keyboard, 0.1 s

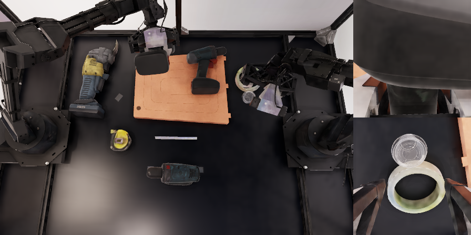R 247 714 294, -8 99 7, -96 -10 28, 60. L -68 698 373, 7 87 -50, -98 -4 -21, 30. Camera 819, -1 96 27, 100 1 0

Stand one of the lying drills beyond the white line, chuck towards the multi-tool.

L> x30
